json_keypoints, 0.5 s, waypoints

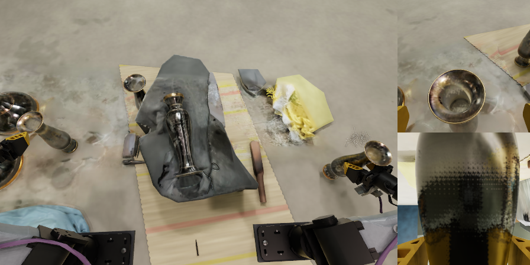R 222 -574 183, 78 33 -53, -38 92 1, 60. L 329 547 306, 86 -31 -40, -35 -94 -4, 92. Camera 55 1 887, 39 -4 -92, -4 -100 2
{"right": {"points": [127.3, -613.4, 246.1, 236.8, -611.2, 182.8, 206.2, -536.8, 183.4]}, "left": {"points": [225.0, 583.3, 354.0, 309.0, 494.1, 303.7, 348.3, 599.1, 308.3]}}

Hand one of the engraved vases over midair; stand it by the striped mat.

{"right": {"points": [125.9, -617.7, 208.8, 233.7, -612.0, 146.7, 210.6, -549.5, 148.1]}, "left": {"points": [204.8, 604.0, 317.9, 291.3, 516.8, 267.9, 325.1, 624.5, 265.9]}}
